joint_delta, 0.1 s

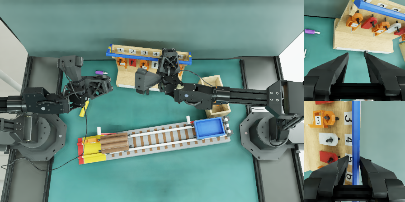R joints -8 10 1 -60 62 9, 226 -23 267, 82 21 -54, 56 -7 82, 16. L joints 7 -28 39 50 56 -107, 161 185 257, 67 -38 -63, -12 -90 41, 26. Camera -198 26 1035, 33 -2 -94, -1 -100 1

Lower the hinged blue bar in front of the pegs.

R535517550405511589499 L500500500500500500502
